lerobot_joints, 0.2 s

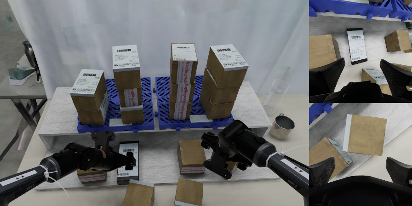R joints 11 77 -54 -21 60 -107, 270 -240 176, 33 -18 -93, -60 -79 -6, 99. L joints -32 80 -42 -10 26 -18, 268 111 140, 39 -34 -85, -17 -94 30, 98. Camera -131 0 828, 71 -1 -71, -2 -100 0
{"right_j1.pos": 11.1, "right_j2.pos": 76.7, "right_j3.pos": -53.6, "right_j4.pos": -20.5, "right_j5.pos": 59.6, "right_j6.pos": -106.8, "right_grip.pos": 99, "left_j1.pos": -32.4, "left_j2.pos": 79.9, "left_j3.pos": -42.5, "left_j4.pos": -10.3, "left_j5.pos": 26.4, "left_j6.pos": -17.8, "left_grip.pos": 99}

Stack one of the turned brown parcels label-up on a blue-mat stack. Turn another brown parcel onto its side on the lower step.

{"right_j1.pos": 18.7, "right_j2.pos": 72.8, "right_j3.pos": -50.5, "right_j4.pos": -19.4, "right_j5.pos": 61.7, "right_j6.pos": -105.2, "right_grip.pos": 100, "left_j1.pos": -30.0, "left_j2.pos": 73.0, "left_j3.pos": -31.4, "left_j4.pos": -26.5, "left_j5.pos": 10.4, "left_j6.pos": -1.0, "left_grip.pos": 100}
